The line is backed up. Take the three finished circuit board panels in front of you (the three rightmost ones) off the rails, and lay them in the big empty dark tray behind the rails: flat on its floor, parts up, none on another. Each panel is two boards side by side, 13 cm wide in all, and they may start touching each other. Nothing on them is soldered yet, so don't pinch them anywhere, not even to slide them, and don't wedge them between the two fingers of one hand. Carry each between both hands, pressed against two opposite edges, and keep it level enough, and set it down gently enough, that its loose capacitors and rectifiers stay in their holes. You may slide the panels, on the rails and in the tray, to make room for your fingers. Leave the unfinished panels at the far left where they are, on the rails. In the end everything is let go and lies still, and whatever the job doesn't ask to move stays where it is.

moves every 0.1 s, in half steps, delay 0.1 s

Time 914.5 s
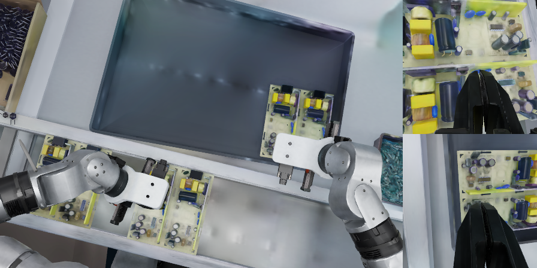C580 R542694276476594526519479596000e565651221 L484697251558575468467485407000e417645246

R437494454497496523500 L532498486502498493500e509528504
R436494448498498525500 L518496491
R440496449496498524500 L513496493501500498500
R438494449496498526500 L503482495
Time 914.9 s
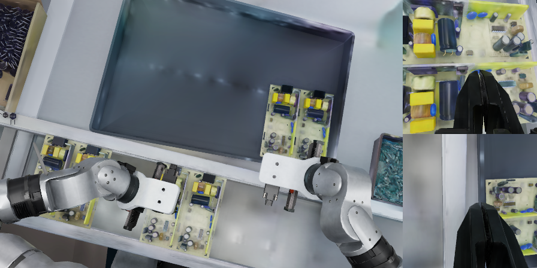C580 R532694267463590524520483596000e566653216 L488697249561573470470487406000e418648247

R435494446496498526500 L493470498
R441496451496496524500 L491468498
R441494451497496523500 L487472499501504496540
R440498449496498524500 L484476502503504495540
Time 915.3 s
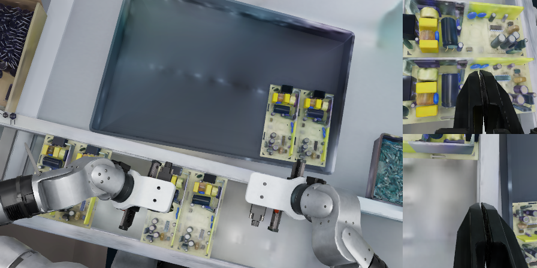C580 R522693259451584523522487597000e566656211 L486694250562573471471487405010e417644245

R452498456495498520500 L486482501503502495540
R458496463496498517500e498510482 L481486507507500494540
R462500464496498515500 L474488512509498494538
R464502463493498514500 L475490514509500496523
